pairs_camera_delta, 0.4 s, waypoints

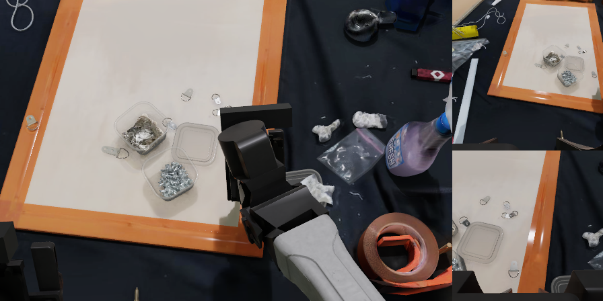R 41 41 830, -5 -35 94, 100 -7 2, 33. L -227 153 601, -4 -41 91, 100 -4 3, 74. Camera 836, 0 -42 -91

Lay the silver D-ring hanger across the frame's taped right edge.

R: position x=-4 y=+6 z=+20 rotation rx=-1.0 ry=+0.9 rz=+0.3 grip=+1 | L: position x=+0 y=+0 z=+0
